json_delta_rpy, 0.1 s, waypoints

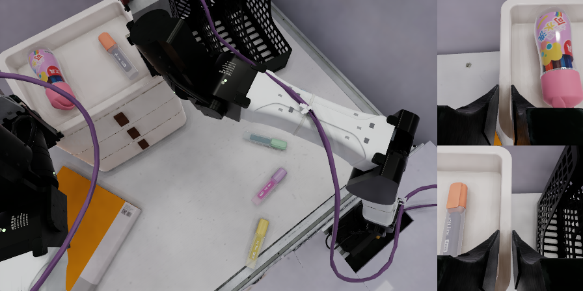R 565 -96 286, 95 -5 -32, -5 -100 1, 14. L 567 163 286, 95 -5 -30, -6 -100 -2, 14. Camera 211 0 753, 22 -16 -96, -60 -80 -1

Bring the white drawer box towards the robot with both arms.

{"right": {"position": {"x": -35.3, "y": -12.2, "z": 11.9}, "rotation": {"roll": 0.5, "pitch": -3.2, "yaw": -0.5}, "grip": 0.00}, "left": {"position": {"x": -46.4, "y": -10.3, "z": 7.8}, "rotation": {"roll": -1.4, "pitch": -3.2, "yaw": -0.3}, "grip": 0.00}}
